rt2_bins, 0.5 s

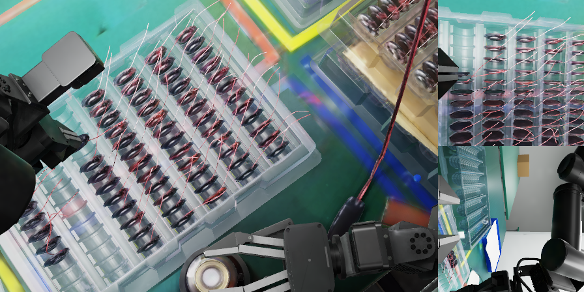R 223 7 177, 50 87 -3, 87 -50 0, 36. L 472 62 106, -2 -27 -96, -100 -2 3, 3. Camera 187 32 884, 21 -15 -97, -60 -80 0

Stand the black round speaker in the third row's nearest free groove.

0 128 128 128 128 128 128 167 131 127 119 130 124 125 255
